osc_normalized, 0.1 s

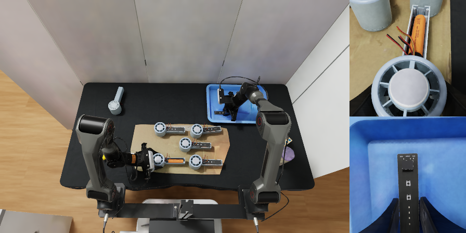R 436 -233 17, 0 26 -97, 100 -1 0, 20. L 162 110 30, 14 -79 -60, -98 -17 0, 59. Camera -110 30 1013, 46 1 -89, 2 -100 0

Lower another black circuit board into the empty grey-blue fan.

[-0.004, 0.005, 0.029, 0.000, 0.000, 0.000, 0.72, 0.000, 0.000, 0.000, 0.000, 0.000, 0.000, 0.65]
